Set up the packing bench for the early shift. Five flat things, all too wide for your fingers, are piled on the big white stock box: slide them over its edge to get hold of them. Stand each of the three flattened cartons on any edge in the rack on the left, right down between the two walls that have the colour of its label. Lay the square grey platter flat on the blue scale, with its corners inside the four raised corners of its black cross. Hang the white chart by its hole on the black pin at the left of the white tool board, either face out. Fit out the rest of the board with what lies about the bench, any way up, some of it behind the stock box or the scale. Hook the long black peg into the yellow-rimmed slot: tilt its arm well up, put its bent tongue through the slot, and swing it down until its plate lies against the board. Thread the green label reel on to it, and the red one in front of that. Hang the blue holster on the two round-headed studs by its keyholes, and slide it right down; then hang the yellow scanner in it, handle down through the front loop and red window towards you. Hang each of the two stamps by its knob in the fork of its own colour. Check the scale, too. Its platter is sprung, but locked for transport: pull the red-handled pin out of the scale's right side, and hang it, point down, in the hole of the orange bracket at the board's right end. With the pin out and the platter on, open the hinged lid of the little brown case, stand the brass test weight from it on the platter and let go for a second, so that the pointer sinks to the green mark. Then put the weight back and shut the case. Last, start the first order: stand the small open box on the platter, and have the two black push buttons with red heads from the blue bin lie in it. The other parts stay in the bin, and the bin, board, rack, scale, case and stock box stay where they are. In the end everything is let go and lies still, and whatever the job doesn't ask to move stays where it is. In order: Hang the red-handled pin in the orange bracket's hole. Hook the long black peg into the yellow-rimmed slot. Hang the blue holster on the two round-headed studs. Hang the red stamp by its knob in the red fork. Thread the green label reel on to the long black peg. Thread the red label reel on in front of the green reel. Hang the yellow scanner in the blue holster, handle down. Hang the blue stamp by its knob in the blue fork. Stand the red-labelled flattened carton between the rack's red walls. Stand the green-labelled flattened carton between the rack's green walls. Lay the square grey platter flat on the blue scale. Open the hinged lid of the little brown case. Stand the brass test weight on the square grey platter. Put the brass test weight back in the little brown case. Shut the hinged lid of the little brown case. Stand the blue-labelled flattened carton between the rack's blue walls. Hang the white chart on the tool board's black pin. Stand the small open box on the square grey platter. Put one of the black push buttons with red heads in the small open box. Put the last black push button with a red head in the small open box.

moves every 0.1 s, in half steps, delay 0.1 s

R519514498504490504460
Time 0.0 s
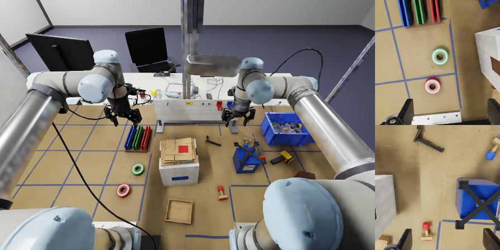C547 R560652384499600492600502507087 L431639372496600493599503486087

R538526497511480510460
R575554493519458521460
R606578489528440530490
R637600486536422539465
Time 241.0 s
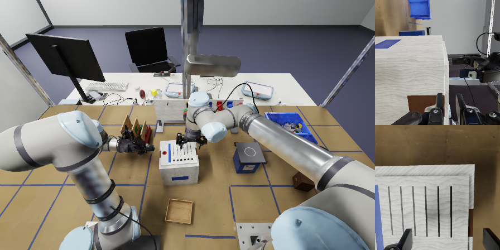C547 R504675367490599499599510508087 L456679372600499491500400501018

R490544497
R488530496
R486522497
R476514495
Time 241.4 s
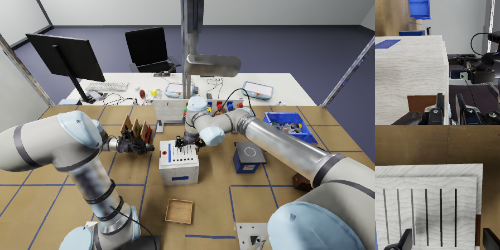C547 R503680367490599499599510508087 L456679372600500491500400501018

R467510494
R458506494
R453502496
R450502497
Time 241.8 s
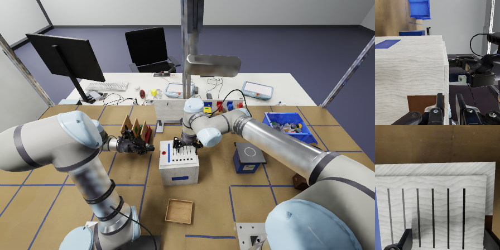C547 R499681366490599499599510507087 L456679372600500491500400501018

R450502497
R462502496
R474502498
R485502499
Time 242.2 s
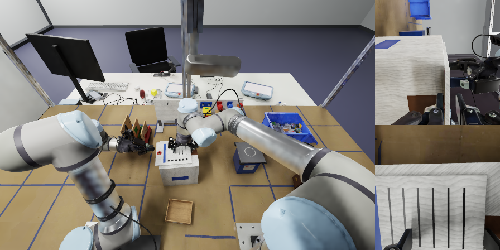C547 R494681366490599499599510507087 L456679372600500491500400500018

R492502498
R496502498
hold
hold
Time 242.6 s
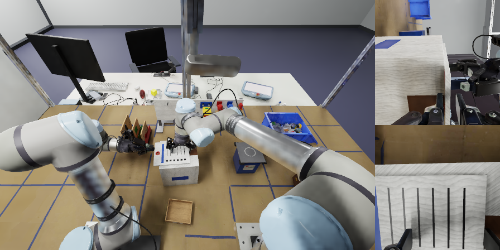C547 R492681366490599499599510507087 L456679372600500491500400501018

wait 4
L502498501
L504498502
L513498500
L522498500
L530498497
L535498497
L529500497
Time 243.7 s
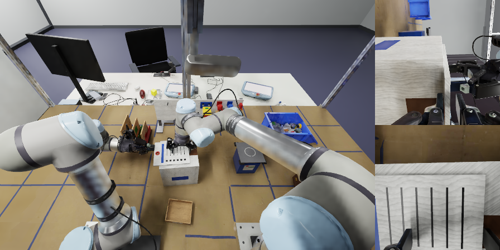C547 R492681366490599499599510507087 L458679372600499491500400501018

L520502497
R504496502 L513504497500500500482
R508490502 L505502498502500501482
R510480503 L503502499502500501482
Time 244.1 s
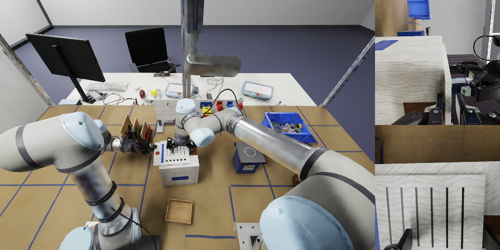C547 R492681366490599499599510507087 L461679372600499491499400501018

R510468503
R505424503501500498500 L503500499500500500488
R501384503500500496500 L503500499500500500492
R498340504501500494500 L501500498500500500492
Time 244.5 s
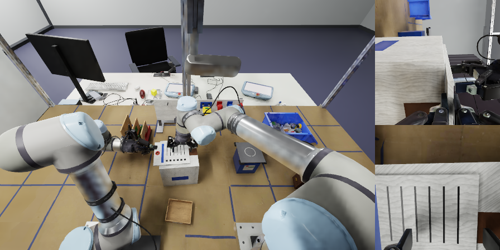C547 R493677366490600499599510507087 L461679372600500491500400500008

R495308502500500491500 L501500498500500500492
R493286501500500491500
R493274501501500489500
R493270501501500489500
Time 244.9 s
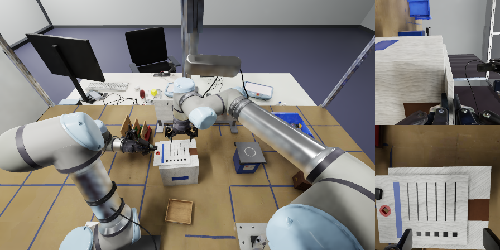C547 R493656367493600499600507507087 L461679372600500491500400500008

R493272501501500489500
R495290502500500491500
R496308500502500492500
R496350498501500494500
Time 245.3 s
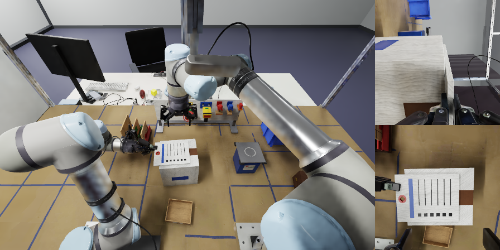C547 R492629367498600500600502508087 L461679372600500491500400500008

R496386498
R498428499
R498458499
R498478499
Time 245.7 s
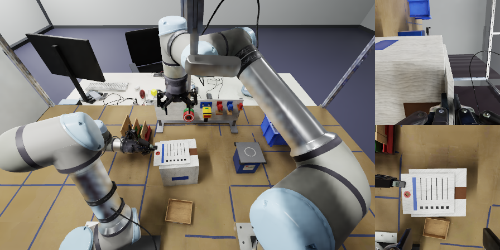C547 R492614367500600500600500508087 L461679372600500491500400500008

R498490499
R498496499
hold
hold
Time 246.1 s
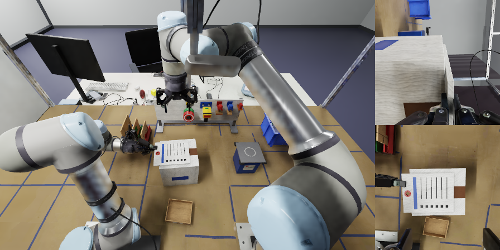C547 R492611367500600500600500508087 L461679372600500491500400500008

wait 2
L495482502
L490464502
L488448510496500504492
L487438518492500507492
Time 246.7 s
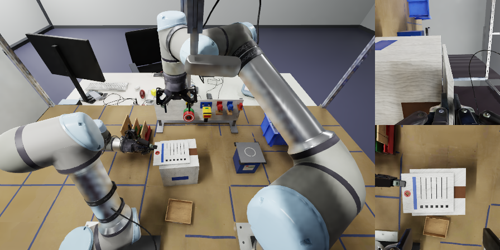C547 R492612367500600500600500508087 L461677372600500491500400500008

L490428555478496520492
L493422589466494532492
R496516516513498502500 L496424619450490546492
R496516516513498502500 L499434614452490545492
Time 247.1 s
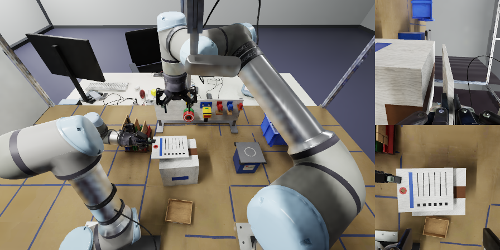C547 R492612367500600500600500507087 L459669378599506492507401509008

R494530530523496503500 L499436627443486554492
R496526525519496503500 L500448606452486545492
R491556554541492507500 L499458612446480553492
R493548546535494506500 L500468598451480549492
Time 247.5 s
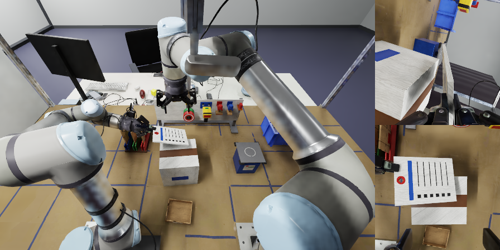C547 R491615370499600508600500509087 L459662392597525493526409531008

R486576571555492510500 L499474612441472560492
R490560555546494507500 L499480596451474553492
R484586581564490510500 L499490609443464563492
R488566563552492508500 L500498589455466553492
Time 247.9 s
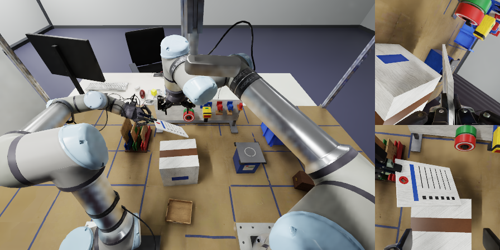C547 R490623378495596526599502512087 L459659404589545493541426553008

R483588583566490511500 L499506609445454569492
R487570565554492509500 L498506584458462553492
R483588583568490512500 L498516602453446566492
R482600594577488512500 L499526618450432578492
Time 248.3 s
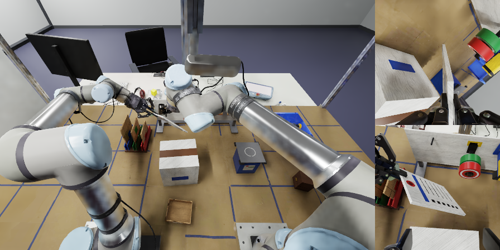C547 R487632387490587549599503516087 L458659415576565494547451573008

R484586581566490511500 L500524597460442565492
R486588580566490511500 L503530609464430571492
R488586577564492510500 L504534616467422578492
R490572564555492507500 L507536615473422576492
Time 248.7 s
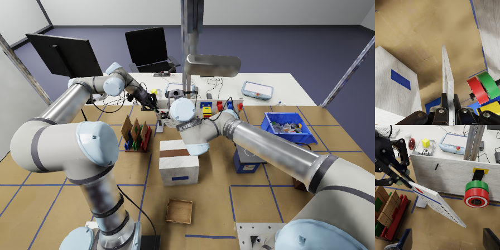C547 R485642397484571568598502521087 L458662426558581496539477589008

R493560553546494507500 L508534614477424576492
R496540534529496504500 L509528592485438562492
R499524520519498503500 L509520572490452546492
R501514512509500500500 L506514546494470530492
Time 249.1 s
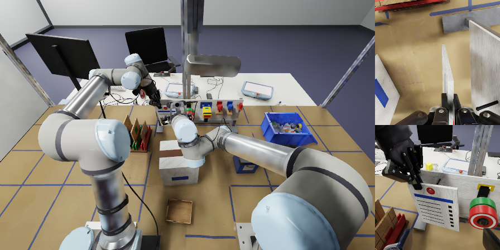C547 R484650405479553582597501525087 L459666441527596500510497599008

R501508507 L504508527497482519492
R500506504 L504504515498492508492
R501504503 L503502508500496504492
L503502504
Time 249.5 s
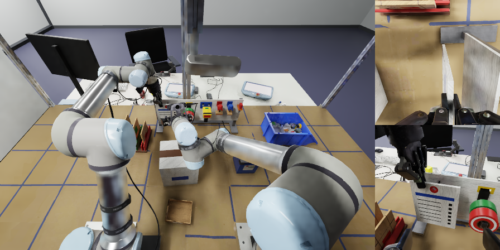C547 R484651406479550584597500524087 L460668445518598500501500600008

hold
hold
hold
hold
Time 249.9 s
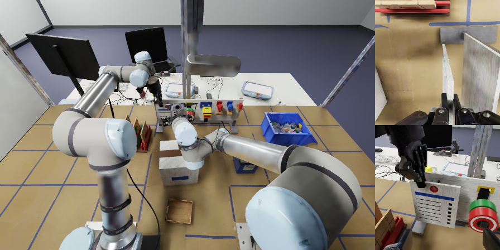C547 R484652406479550584597500524087 L460668445517599500500500600008

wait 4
L501502503
L502502505502500501492
L502504510
L500504513
L501502516
L500502518
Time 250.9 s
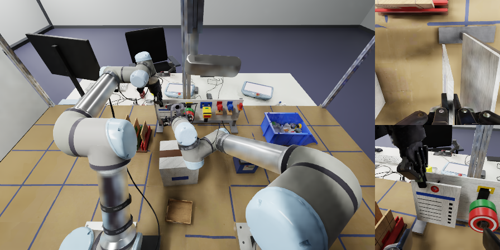C547 R484651406479550584597500524087 L460668446517599501500499600008

L500500518
L500502518
L500500513
L500500509
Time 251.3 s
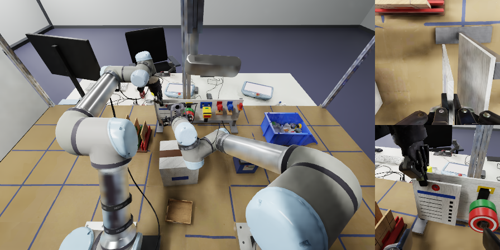C547 R484651406479550584597500524087 L460669448517599501500499600008

L500500504
hold
hold
hold
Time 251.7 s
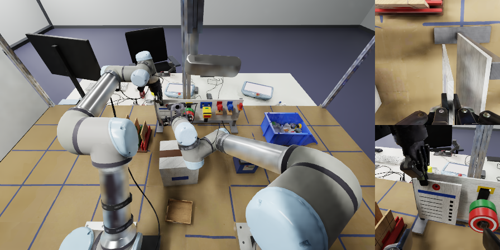C547 R484651406479550584597500524087 L460669449517599501500499600008

L500500504
L500500509
L500502513
L501504516
L500504513
L500504509
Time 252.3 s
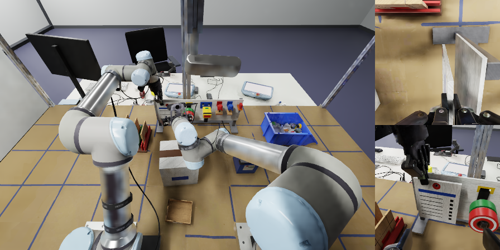C547 R484651406479550584597500524087 L460669450517599501500499600008

L499502506501500498514
L501500503501500498510
L499500502501500498510
L499500502500500500510
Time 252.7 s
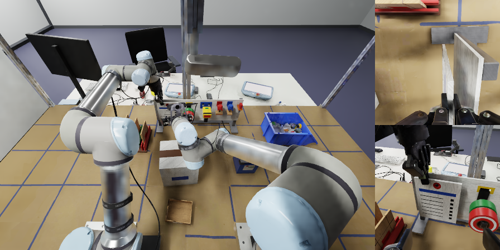C547 R484651406479550584597500524087 L460669451517599501500499600008

L499500502500500500509
hold
hold
hold
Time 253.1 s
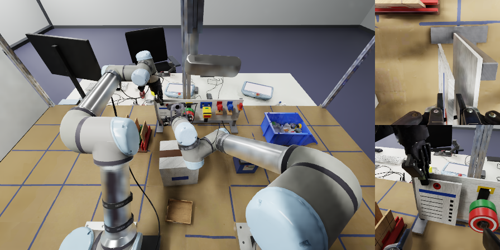C547 R484651406479550584597500524087 L460669452517599502500498600017

hold
hold
hold
hold
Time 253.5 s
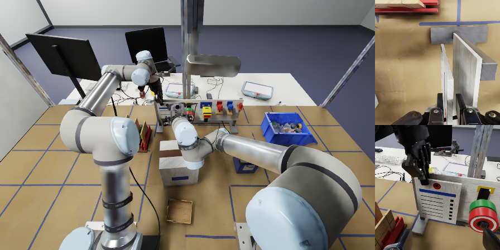C547 R484651406479550584597500524087 L460669452517599501500499600017

hold
hold
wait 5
R504506479495500502460 L496478498
R506512456490502502460 L494458499
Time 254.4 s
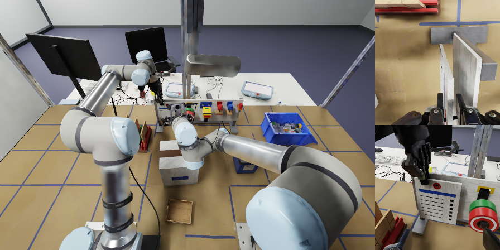C547 R484651406479550584597500524087 L460669452517599501500499600017

R515524409481504502460 L486418497
R519534369472506502490 L479384498
R525544331464510500460 L481398497
R529550306458512499469 L487422498
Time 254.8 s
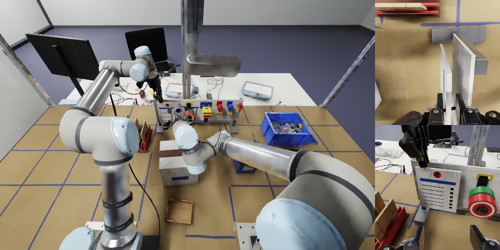C547 R485654397480556580597502523053 L459662451517599501500499600017

R530556289453512496482 L492454498
R531560280447514493482 L496476498
R531570278445514490492 L498488499
R531578278441516488500 L498494499
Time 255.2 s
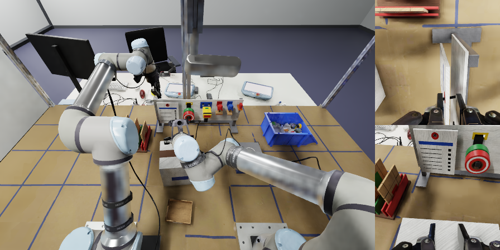C547 R488661372484571569598505517030 L458655451517599501500499600017

R531590283438516485500 L498496499
R531600287437518482500
R535612294437520482500
R538622300437522482500
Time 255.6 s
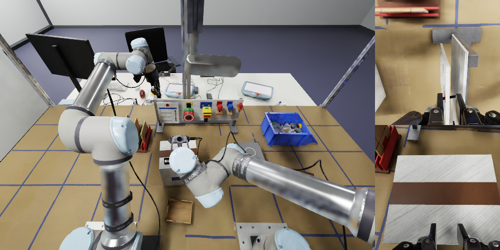C547 R492672346493587549599503510029 L458654451517599501500499600017

R545632310437524486500
R550640317440526490500
R554640335444526496500
R557636347450526502500
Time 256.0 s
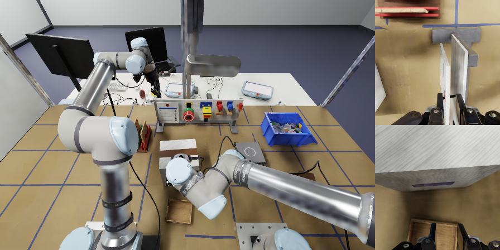C547 R497688323502597525600498500029 L458654451517599501500499600017

R553618372459524506500
R551602394467522508500
R540578421476516508500
R530558441483512507500
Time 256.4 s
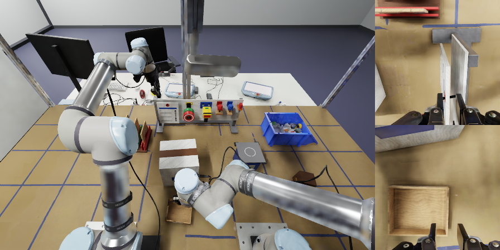C547 R503703307503600506600498491029 L458654451517599501500499600017

R518536464488508505500
R511520479494504504500
R505510489
R503504495
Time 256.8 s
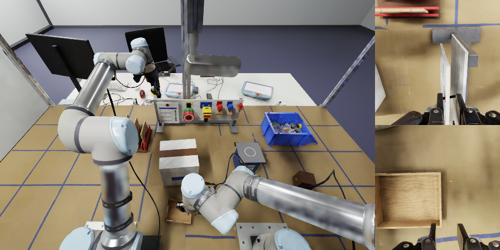C547 R506709302501600500599499487029 L458654451517599501500499600017

hold
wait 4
R499514511
R499532520
R498556530
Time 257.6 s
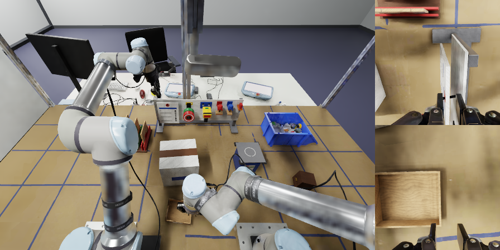C547 R507710301500600500599500487029 L458654451517599501500499600017

R499574538498498499500
R499586533
R500592527
R500584518
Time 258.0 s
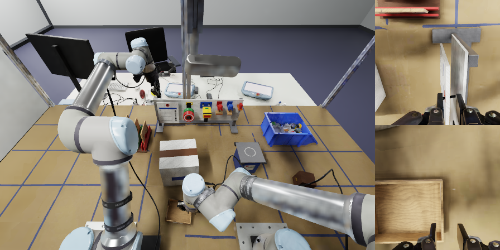C547 R506717305500600500599500487029 L458654451517599501500499600017

R502574510
R502562505
R501552503
R502536501
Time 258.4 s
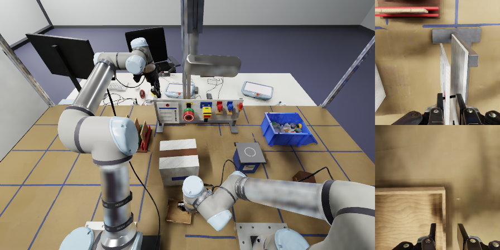C547 R506726307500600500599500487029 L458654451517599501500499600017

R500524500
R500514500500500500470
R500508500500500500470
R500504500500500500470
